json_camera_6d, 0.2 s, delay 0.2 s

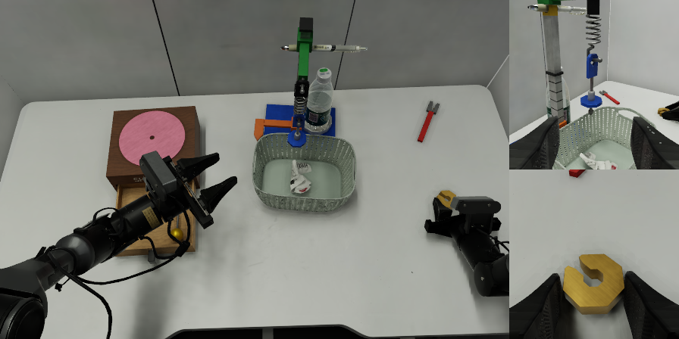R 418 74 936, -2 -53 85, 100 -3 1, 40. L -57 1 745, 82 -49 29, 57 71 -42, 47. Camera 880, -3 -48 -88
{"right": {"position": [0.418, 0.074, 0.936], "rotation": [-0.025, -0.846, -0.533, 0.999, -0.032, 0.005], "gripper": 0.040}, "left": {"position": [-0.057, 0.001, 0.745], "rotation": [0.003, -0.507, -0.862, 0.566, 0.711, -0.417], "gripper": 0.047}}

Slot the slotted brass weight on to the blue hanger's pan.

{"right": {"position": [0.418, 0.037, 0.876], "rotation": [-0.030, -0.839, -0.543, 0.999, -0.035, -0.001], "gripper": 0.030}, "left": {"position": [-0.057, 0.001, 0.745], "rotation": [0.003, -0.507, -0.862, 0.566, 0.711, -0.417], "gripper": 0.048}}
